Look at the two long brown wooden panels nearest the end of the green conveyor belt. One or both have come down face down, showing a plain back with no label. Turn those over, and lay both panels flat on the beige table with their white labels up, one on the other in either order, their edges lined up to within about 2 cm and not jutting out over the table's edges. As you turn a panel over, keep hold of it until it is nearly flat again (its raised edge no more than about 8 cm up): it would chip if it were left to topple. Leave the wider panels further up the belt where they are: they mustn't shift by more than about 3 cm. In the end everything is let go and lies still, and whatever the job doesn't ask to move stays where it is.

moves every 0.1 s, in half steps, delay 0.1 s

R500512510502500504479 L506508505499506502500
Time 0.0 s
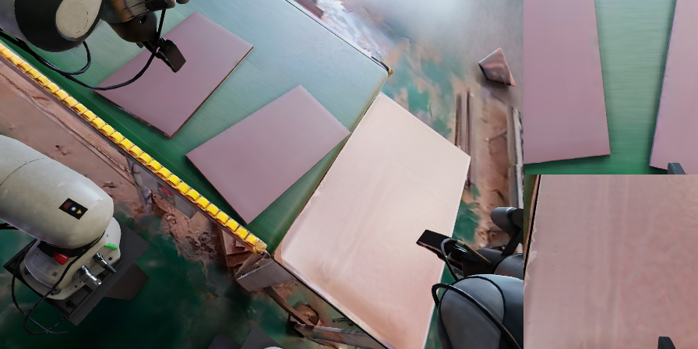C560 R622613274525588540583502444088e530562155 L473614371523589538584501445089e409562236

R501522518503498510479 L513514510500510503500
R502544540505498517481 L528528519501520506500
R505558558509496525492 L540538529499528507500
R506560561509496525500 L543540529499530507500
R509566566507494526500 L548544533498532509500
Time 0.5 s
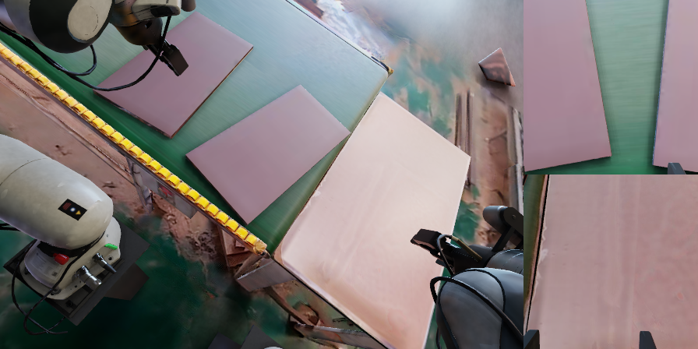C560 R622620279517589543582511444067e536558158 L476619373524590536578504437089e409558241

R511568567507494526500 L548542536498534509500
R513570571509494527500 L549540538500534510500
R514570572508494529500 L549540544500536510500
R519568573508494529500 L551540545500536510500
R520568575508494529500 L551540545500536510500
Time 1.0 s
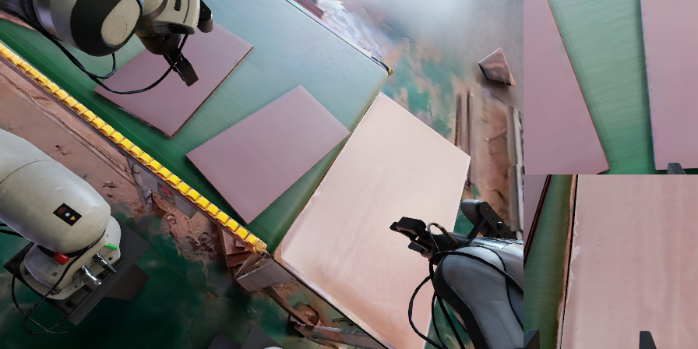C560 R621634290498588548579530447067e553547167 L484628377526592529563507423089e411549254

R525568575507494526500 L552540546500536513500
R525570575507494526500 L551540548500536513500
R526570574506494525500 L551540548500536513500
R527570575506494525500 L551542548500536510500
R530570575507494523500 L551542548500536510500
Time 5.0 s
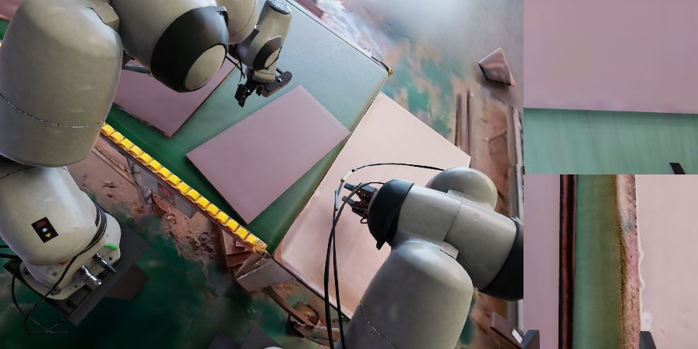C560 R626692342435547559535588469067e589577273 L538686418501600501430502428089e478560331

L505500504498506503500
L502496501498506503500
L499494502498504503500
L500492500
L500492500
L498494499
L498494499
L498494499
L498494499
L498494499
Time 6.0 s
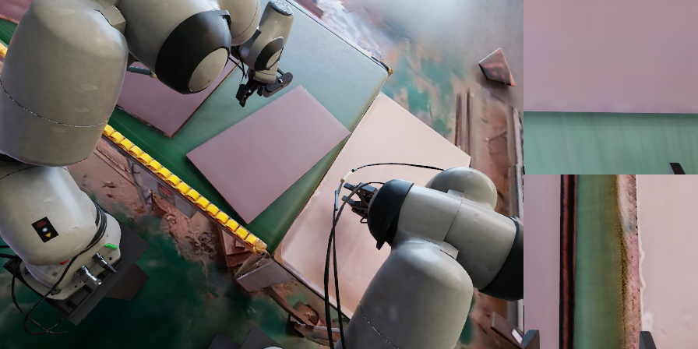C560 R626692342435547559535588469067e589577273 L538686418501600501430501429089e478561332

L500494500
hold
hold
hold
hold
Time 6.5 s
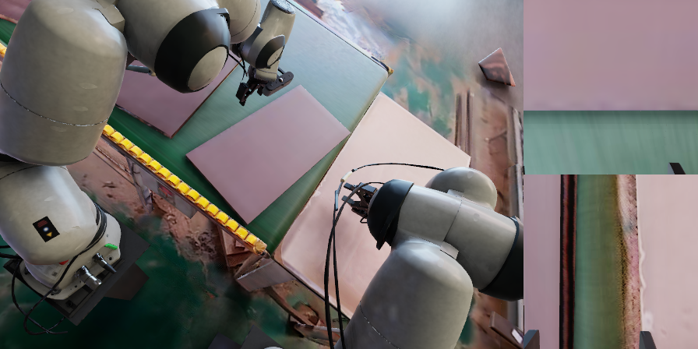C560 R626692342435547559535588469067e589577273 L538686418500600500429499430089e479562333

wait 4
L498512499
L500526497
L500550497
L501570496
L506578499
L510580500
L517564495505500497500
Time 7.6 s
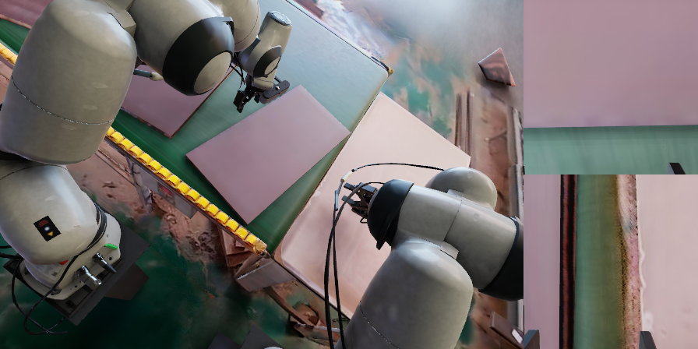C560 R626692342435547559535588469067e589577273 L537698416498600498428497430089e481565335

L523548493505498497500
L531528486504498495500
L538514484505496494500
L543506481507494495500
L550504476505492497500
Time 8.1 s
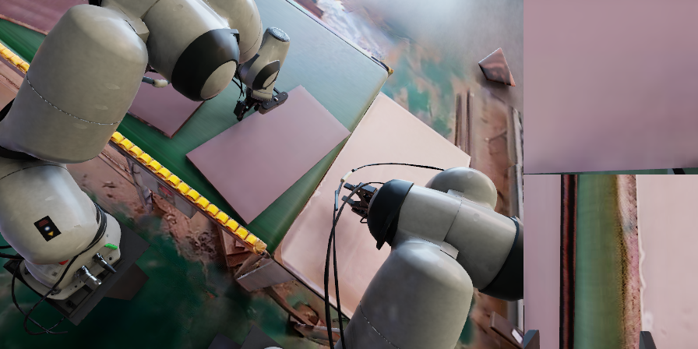C560 R626692342435547559535588469067e589577273 L540703414498600498428497431089e483568336

L565502462505492497500
L576504453505492497500
L583504446505490497500
L583504446504488495500
L573504453504490495500
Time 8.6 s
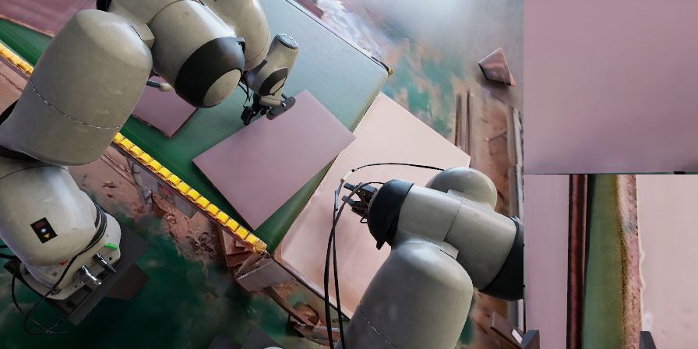C560 R626692342435547559535588469067e589577273 L548703408498600499429498430089e486569334

L564504461502490497500
L553504468502490497500
L548504472502490497500
L542502472502490497500
L541502471502490497500
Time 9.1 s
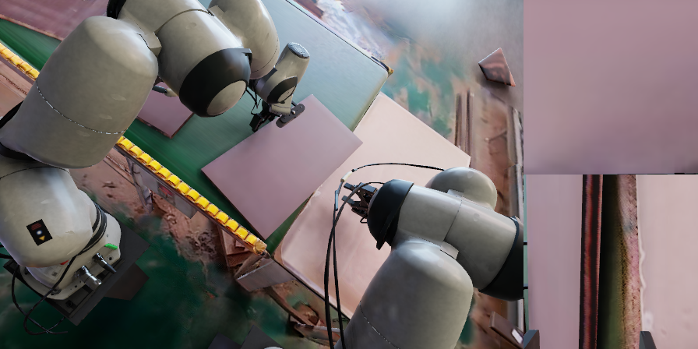C560 R626692342435547559535588469067e589577273 L555703404498600499429499429089e488570332

L538502474502490497500
L538502474501490498500
L538502474500490497500
L538502474500490497500
L533502475500490497500
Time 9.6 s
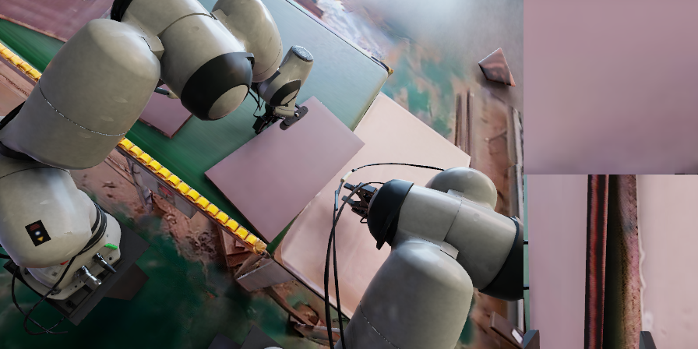C560 R626692342435547559535588469067e589577273 L557703403499600500430499428089e489570331

L530502475500490497500
L527500478500492497500
L525500479500492497500
L525502479500492497500
L525502479500492497500
L525502479500492497500
L525502479500492497500
L525502479500492497500
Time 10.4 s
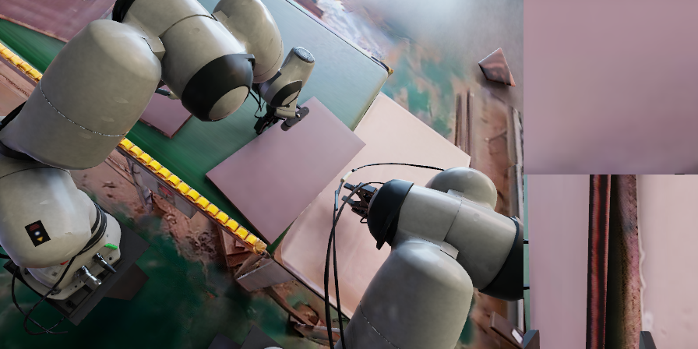C560 R626692342435547559535588469067e589577273 L558703402499600500431499428089e490571331

L523500480500492497500
L518500486500494497500
L512500494
L504500501
L502500504
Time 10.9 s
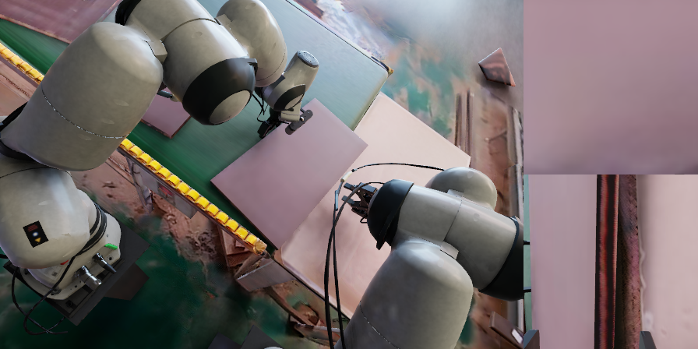C560 R626692342435547559535588469067e589577273 L561703399499600500432499426089e490571330

L499500504
L499500504
L499500504
L499500504
L499500504
L499500504
L499500504
L499500504
L500500503
hold
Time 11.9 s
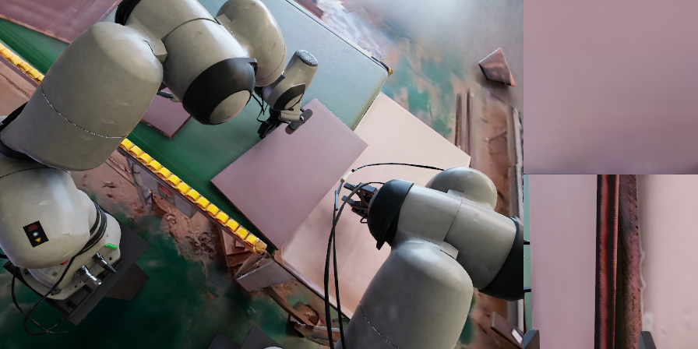C560 R626692342435547559535588469067e589577273 L561703399500600499433499425089e490571330

hold
R490504500 L498490506
R480510500 L497480508
R459520506 L489456514
R443530511 L481432518
R436536523 L456424529
R437542532 L429424538500500503500
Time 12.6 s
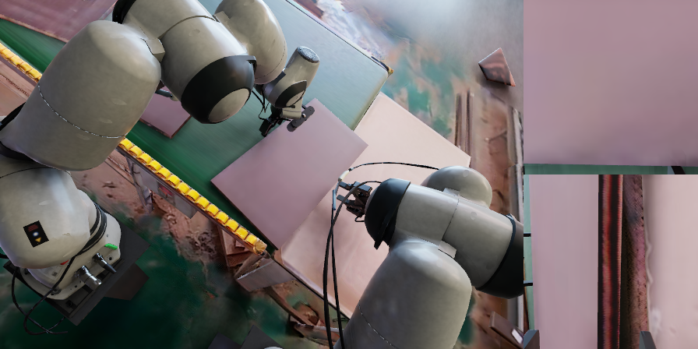C560 R617695345433545559532589469067e587577274 L562697403502600501435502424089e488568330

R457534525499502494500 L424444532
R470528519499502494500 L406464532498502506500
R479526517499502494500 L396478532497502508500
R481526518499504494500 L387484536497502508500
R481524518499504494500 L382486540497502508500
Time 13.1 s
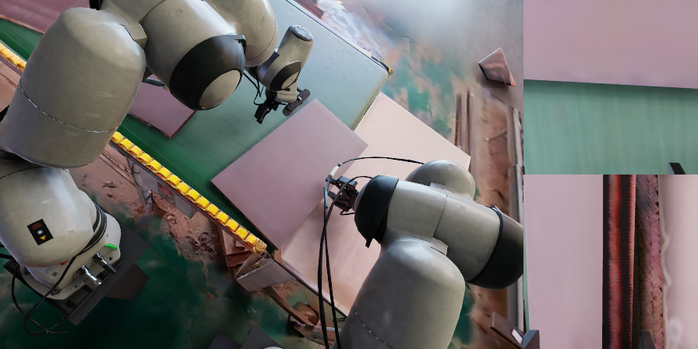C560 R610698350433545559532589469067e584578275 L550692412502600501438502422089e483565332

R480524520499502494500 L383484542498504506500
R479522517499502494500 L384482541496504505500
R489520511498502493500 L409484525498504503500
R494518508498502493500 L410484523498504503500
R496516505498502493500 L409484525
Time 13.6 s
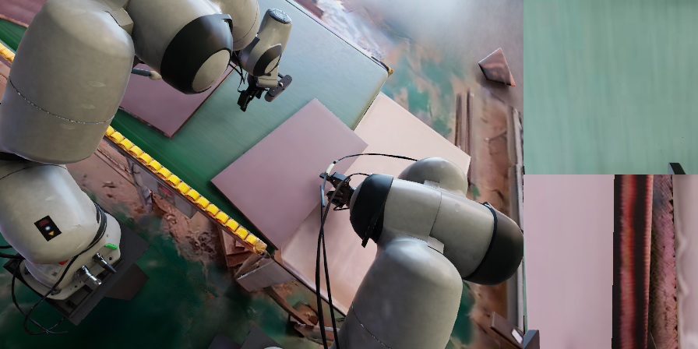C560 R607699353433545559533589469067e582578276 L537691420501600501440502420089e478563335

R496516505 L401484532498504503500
R498516503 L416486523
R499514502 L412486525498504503500
R503510500 L408486527498502503500
R503510500 L400486533
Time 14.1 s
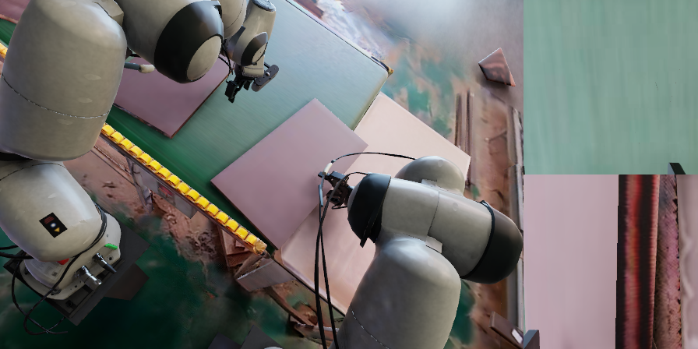C560 R606699354434545559533589469067e582578276 L525691427501600501441501419089e475563337

R504508498 L417486521
R504500498498502496491 L413484523496504502500
R503492500498502496491 L412484525496502502500
R503482500498502496493 L403484533
R499476502 L419484522
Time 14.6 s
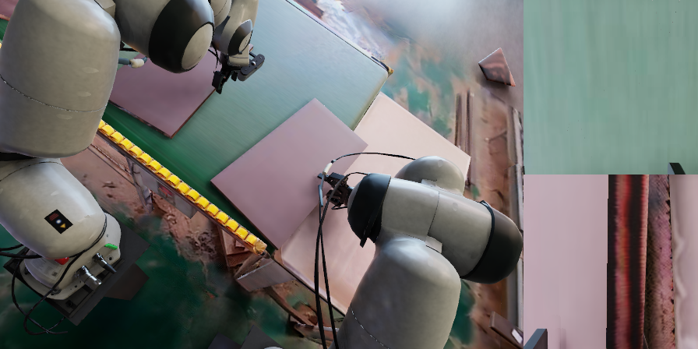C560 R607700353434546559534589468058e582578276 L511690436501600501444502417089e470563341

R499462502500500497489 L416484526496504502500
R499448502500500497489 L416484528496504502500
R499434502500500497489 L407484537496502502500
R495428503 L423484526495504503500
R493412505502500501487 L421486529495504503500
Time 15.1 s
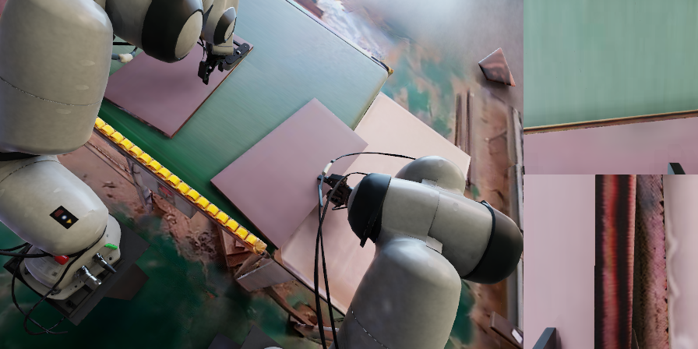C560 R607700353435548558535588467048e581577275 L500689442501600502446502416089e466563343

R493398505503502502487 L417490534495504503500
R493388505503502502487 L409492541495502503500
R491400505503502502492 L424496532495504503500
R489398504502502501460 L422498535495504503500
R486396504502502501463 L419498538495504503500
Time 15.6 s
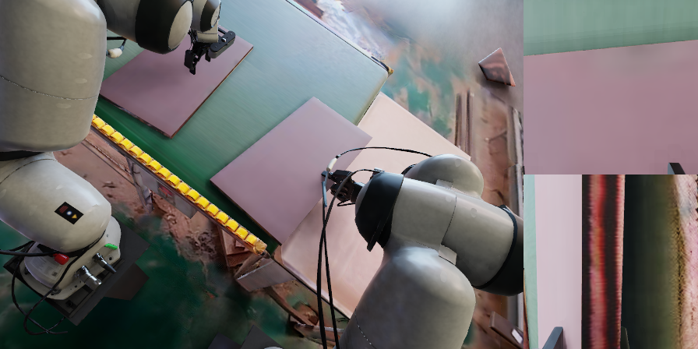C560 R607690354435547559535588468035e580571272 L488688449502600502448502415089e462564346

R485390506500502500465 L408496545495502503500
R486406504500502500466 L424498535495504503500
R485404506498502499468 L420498536495504503500
R482400506498502499470 L419498538495504503500
R480394510497502498472 L410496543495502503500
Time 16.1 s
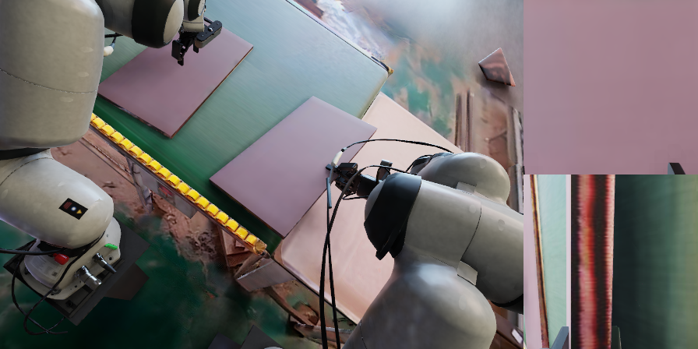C560 R606679355434547559535588468027e578564267 L477687457501600502450503413089e458566350

R484408508497502498473 L424498535495504503500
R484406508493504492474 L420498536495504503500
R484406508490504490476 L418498540495504503500
R483400509487504484477 L408498545495502503500
R486412504490504490477 L423498533495504503500
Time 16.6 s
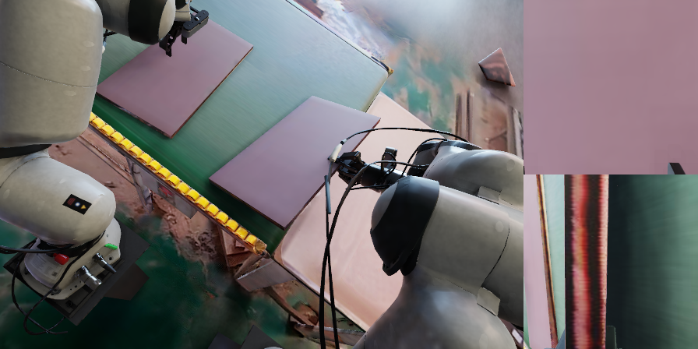C560 R602668359436553556540585464022e574557261 L464687465501600502452503412089e454570354

R486410504488504486490 L420498536495504503500
R489412504484504482478 L416498538495504503500
R489406504480504477478 L408496545495502503500
R494418501485504480478 L424498535495504503500
R493416505483504479490 L420498536495504503500
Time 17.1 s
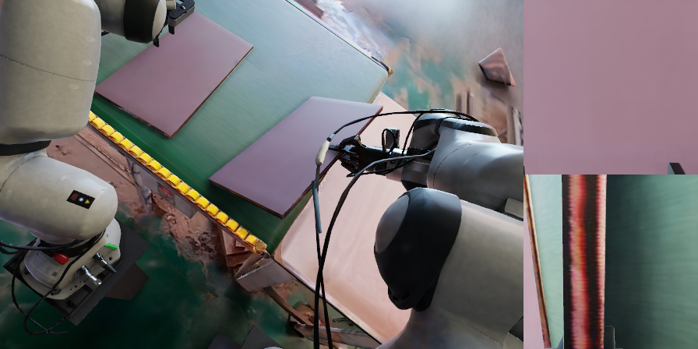C560 R598658362443566549549575456021e569550254 L452686473501600502455503411089e449575359

R491414508483504476490 L418500540495504503500
R493412512481504475490 L416498538495504503500
R487402520478502470490 L420498536495504503500
R481396528473502466490 L428500530495504503500
R489410524481504472490 L447500519495504503500
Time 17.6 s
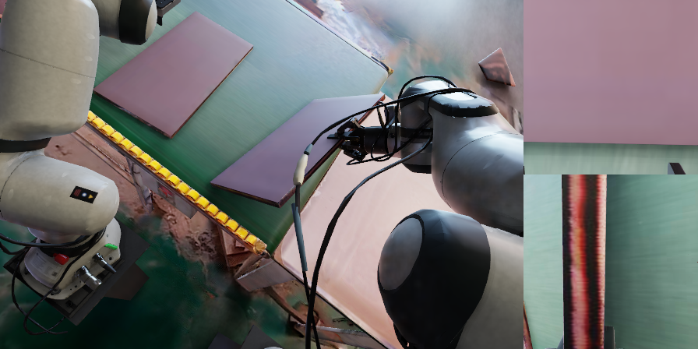C560 R592648364454581538560559445021e564546248 L441686480501600502456503410089e445581363

R485410532481504470490 L464500510495506503500
R483408538478504467490 L473500502495506503500
R494416531483502474490 L477498497493506502500
R489414537481502470490 L477498494493506502500
R482412545478502467490 L475498493495506503500
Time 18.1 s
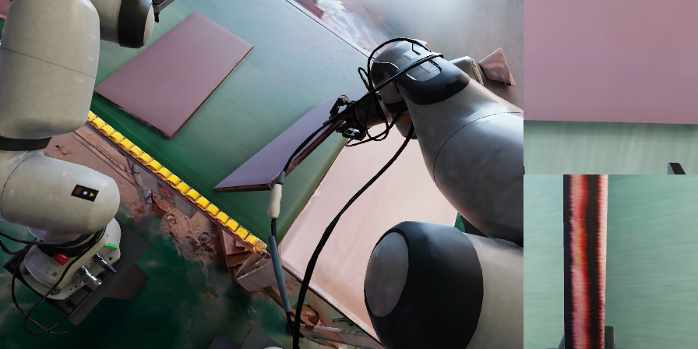C560 R585640369472593522569536437021e559547249 L440686482501600502457502410089e444585365

R474408556473500463490 L473498492495506503500
R466408565471500459490 L475498490495506503500
R472404567473500461490 L475498490495506503500
R479398565477500461490 L475498490495506503500
R508384545486500469490 L475498490495506503500
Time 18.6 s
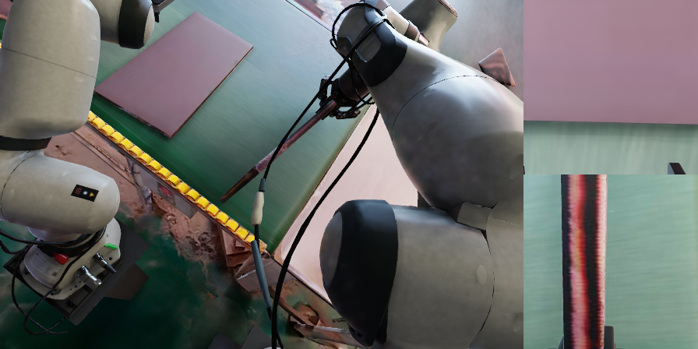C560 R578635374490599502574509433021e554552256 L440686482501600502457502410089e443585365

R532366528493500477490 L475498490495506503500
R562364503502496484490 L475498493496506502500
R560372499506498489490 L481498495
R570384482507494491490 L487498497
R573400469508490493490 L494500498
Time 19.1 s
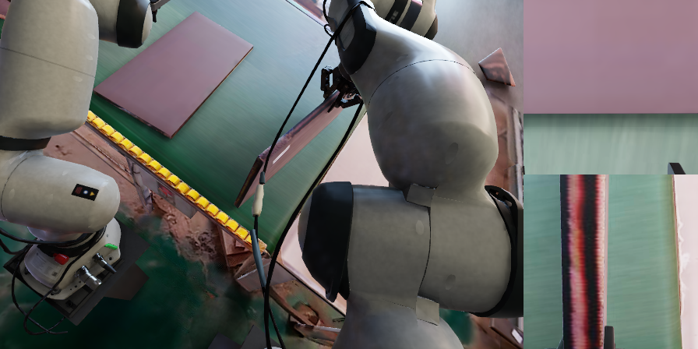C560 R584630375499600495573498432021e553557262 L437686481501600500455501411089e443585365

R576412455507484495490
R577418444508484496490
R580422438508482496490
R580424438510482497490
R579426442511482499490
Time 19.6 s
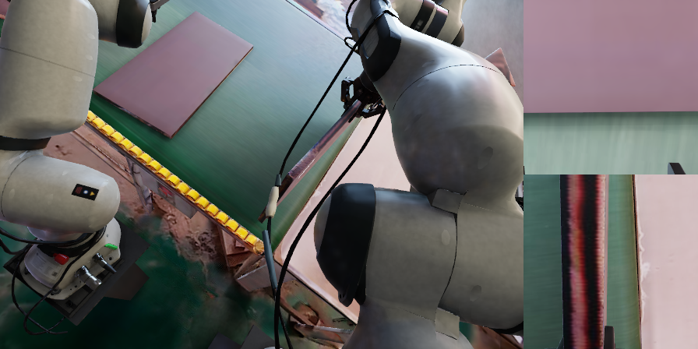C560 R599629366502600492577493437021e556554259 L437686481501600500454501411089e442585365

R554424461513486500490
R555424462514488498490
R559426460514488498490
R560424463515488497490
R572424457515490497490
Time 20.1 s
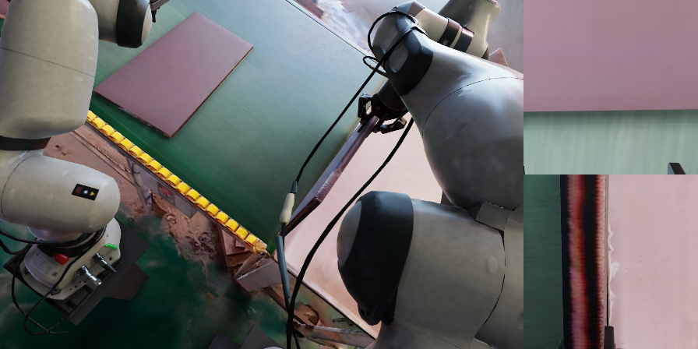C560 R611631356502600491579493440021e560550254 L436686481500600500454500411089e442585365

R578424452514490498490
R584424449514492498490
R564424464514492498490
R564424464514492496490
R566424465514492496490
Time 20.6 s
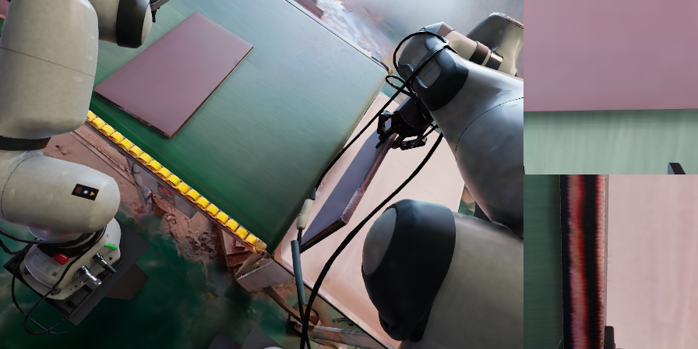C560 R625632346502600491579493440021e564547250 L436686481500600500454500411089e442585365

R574426461515490497490
R561424471515492497490
R569424468515492497490
R571424465515492494490
R579424461515492494490
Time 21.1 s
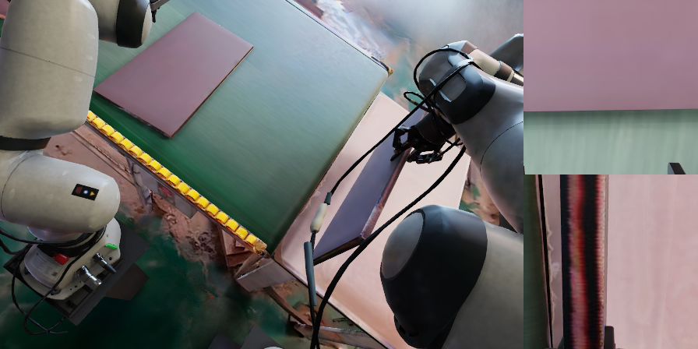C560 R635633339501600491580494440021e567546248 L436686481500600500454500411089e442585365

R566424471515492494490
R569424468514492496490
R572424467514492496490
R580424464515490494490
R567424474515492494490
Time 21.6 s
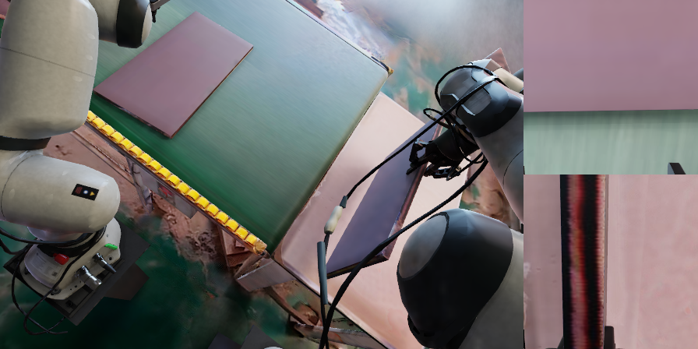C560 R647634330501600491580494440021e570545246 L436686481500600500454500411089e442585365

R572424473515492494490
R575424470513492493490
R583426466513492493490
R570424476513492493490
R574426474513492493490
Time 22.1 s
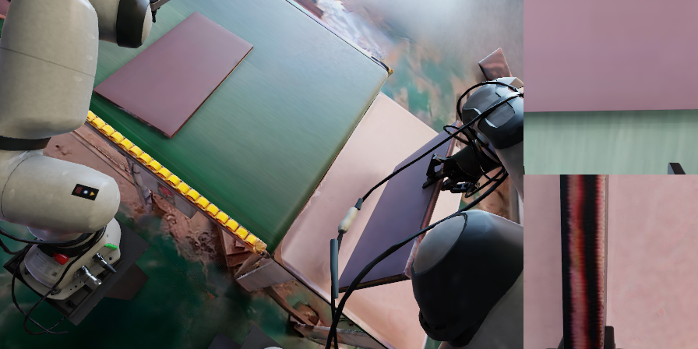C560 R659634320500600491580495440021e574545244 L436686481500600500454500411089e442585365

R579428474513492493490
R588430470513492493490
R575430483513492493490
R580432482512494491490
R586432481512494491490
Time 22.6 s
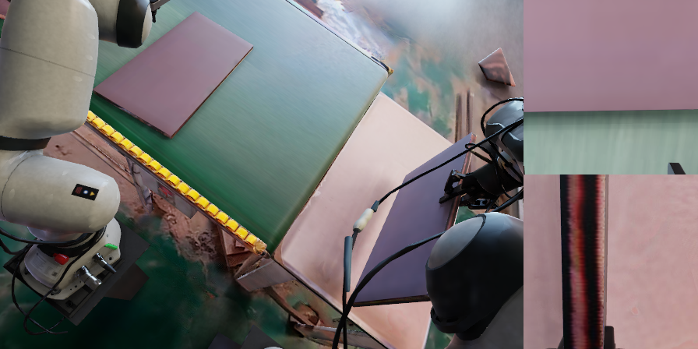C560 R669635311499600492580496440021e577546244 L436686481500600500454500411089e442585365

R596432479513492490490
R584426490511492489490
R591426488511492489490
R595428486511494489490
R590428489510494490490
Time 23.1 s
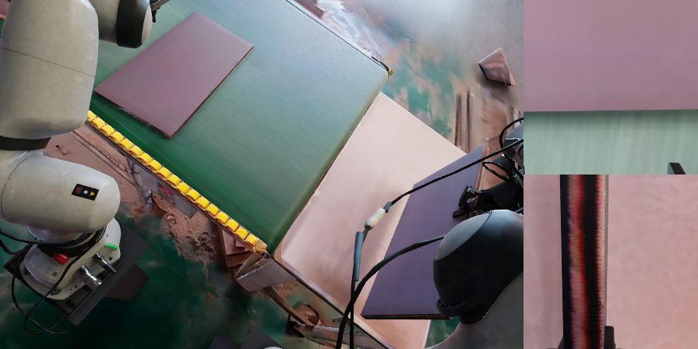C560 R680637303499600493580497440021e581547245 L436686481500600500454500411089e442585365

R582436493509494489490
R572444499509492489490
R557452509509492489490
R546458519509492489490
R540458524510492490490
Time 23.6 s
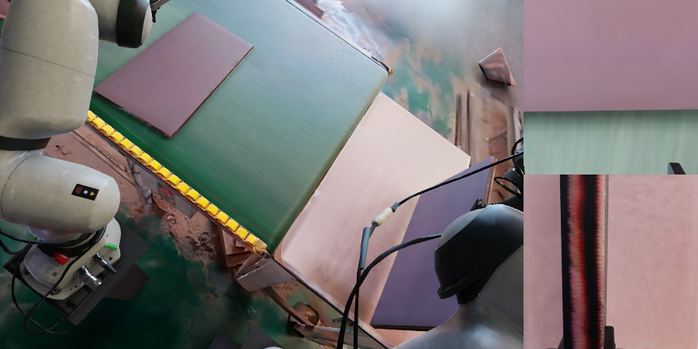C560 R689642297499600492580497440021e585550248 L436686481500600500454500411089e442585365

R536456526511492489490
R533450526511492489490
R530446524511492489490
R528444522511492489490
R525446520512494491490
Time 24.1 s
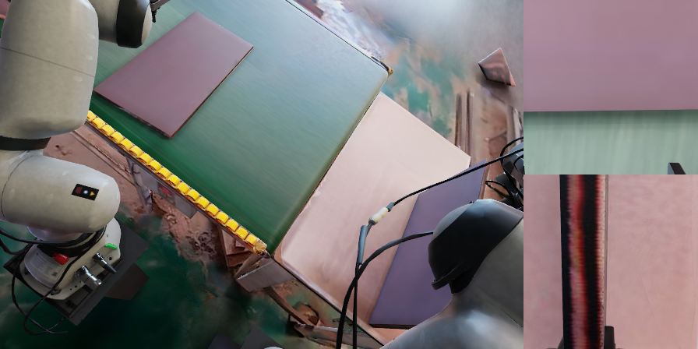C560 R690647298500600492580496440021e586552250 L436686481500600500454500411089e442585365

R524442519512494491490
R522446517512494491490
R522452517512494491490
R522454517512494491490
R522454517512494491490
R522454517512494491490
R521454519512494491490
R521454519510494490490
R518454516509494492490
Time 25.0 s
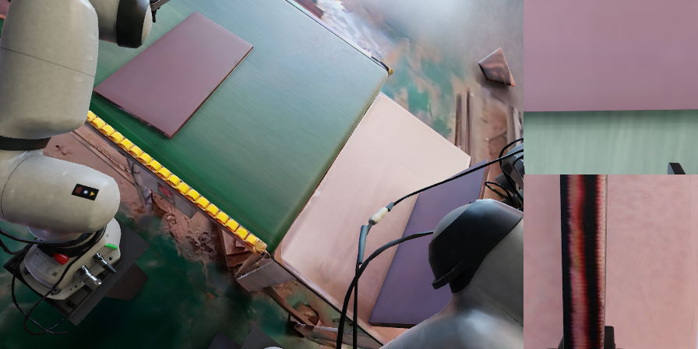C560 R692647299501600494580495441021e586552250 L436686481500600500454500411089e442585365

R512456514509494495490
R507456511508496496490
R505456509507496498490
R504456508507498498490
R504456508507498498490
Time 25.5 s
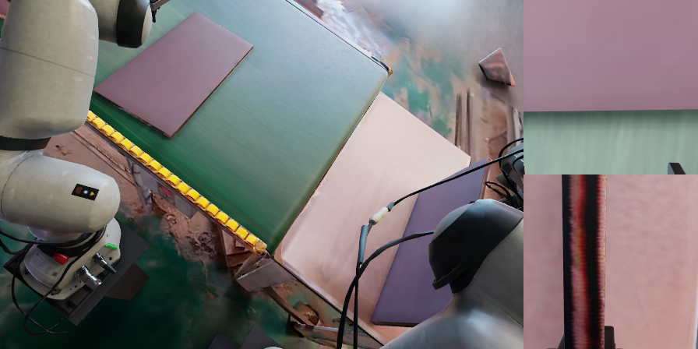C560 R692647300502600495581495442021e586552250 L436686481500600500454500411089e442585365

R504456508507498498490
R504456508507498498490
R504456508507498498490
R504458508505498497490
R505464507
R505476504
R503488500
R503494500
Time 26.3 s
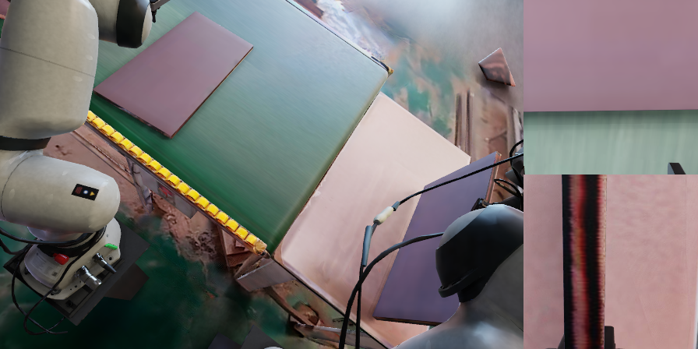C560 R693642301503600499581497442021e586550248 L436686481500600500454500411089e442585365

hold
hold
hold
hold
hold
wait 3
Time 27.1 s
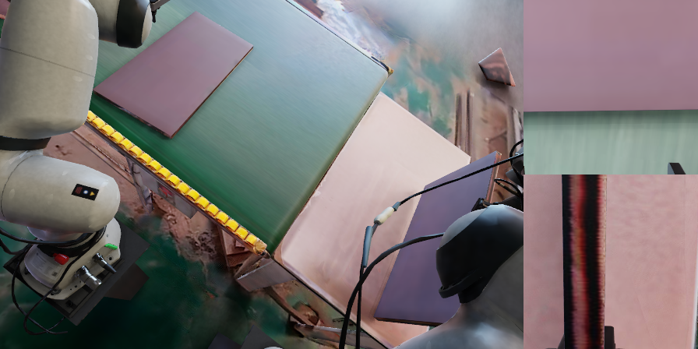C560 R693641301504600498582496442021e586550248 L436686481500600500454500411089e442585365

hold
hold
hold
hold
R501504498
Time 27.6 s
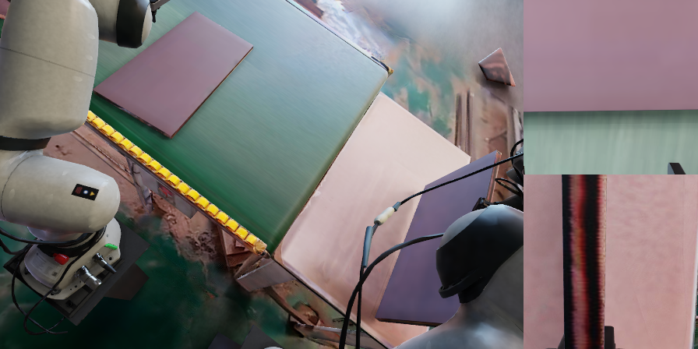C560 R693641301504600498582496442021e586550248 L436686481500600500454500411089e442585365

hold
hold
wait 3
R500502497 L501512498
R498504496 L501526498
R496508492 L502552497
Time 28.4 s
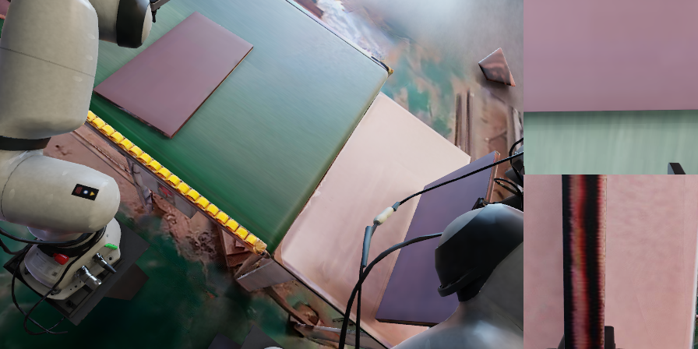C560 R693641301504600497582495443021e586551248 L436687481500600499454499411089e443587366

R493514489 L504574498
R493518489 L507584501
R493522489 L512584504
R495524491 L520568503
R495524493 L526550500
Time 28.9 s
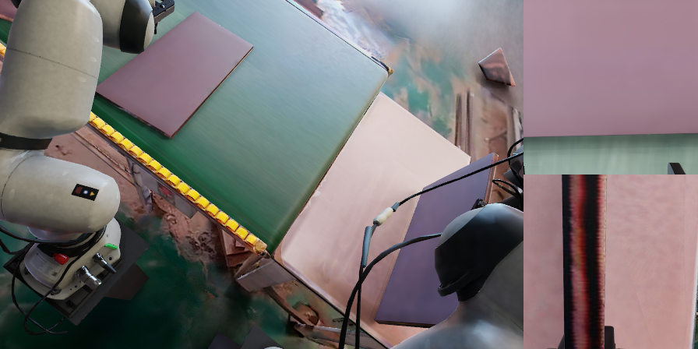C560 R692643300503600496582495442021e586551248 L437699479500600498454498411089e443590367

R497524495 L533528493
R498524499 L539516490
R498524499 L542508482
R497524500 L551504471
R495526503 L563500458
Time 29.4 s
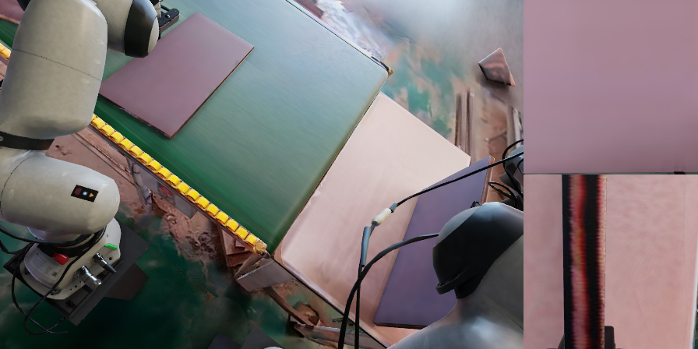C560 R693645299503600495581495442021e586551249 L441703478499600500454499411089e446590367

R492528504 L574498449
R489530507504500495490 L581498442500502497500
R487532510 L584496436
R479532514501500493490 L582496435
R472536516497500490490 L580496434501502496500
